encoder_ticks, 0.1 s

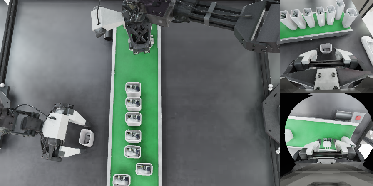R joints -28 40 -22 -2 73 -33, 234 -4 51, 1 0 -100, 99 13 1, 55. L joints -13 1 67 -8 -24 4, -61 145 32, -10 -71 -70, -99 14 0, 63. Camera -155 -24 817, 28 2 -96, 0 -100 -2
1734,2504,1802,2030,2880,1672,55,1902,2059,2813,1956,1775,2094,63

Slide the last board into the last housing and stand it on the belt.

1734,2504,1802,2030,2880,1672,52,1902,2059,2813,1957,1775,2093,59
